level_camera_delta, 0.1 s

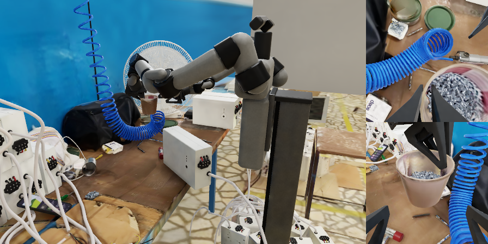R -94 388 1399, -85 26 -45, -47 -1 88, 90. L -197 380 1375, 20 79 58, 98 -11 -19, 9. Camera 633, 0 34 94, 100 0 0

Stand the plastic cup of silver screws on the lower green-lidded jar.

R501500502499500500501 L502500501500500499491
